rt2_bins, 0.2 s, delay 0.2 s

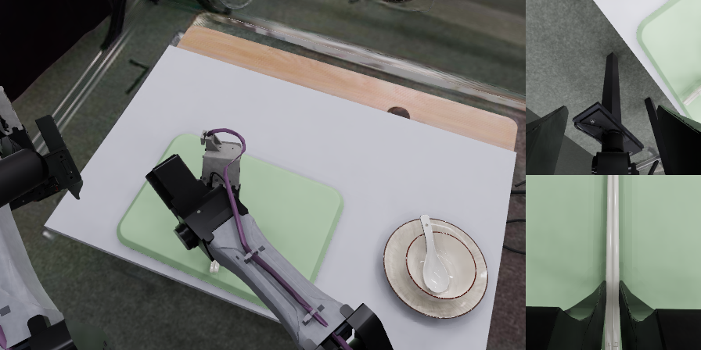R 316 253 65, 58 12 -80, 24 -97 3, 11. L 172 446 259, 19 24 -95, 79 -61 0, 87. Camera 37 64 837, 44 18 -88, 37 -93 0

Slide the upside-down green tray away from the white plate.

0 132 121 137 127 128 130 255 128 128 128 128 128 128 0
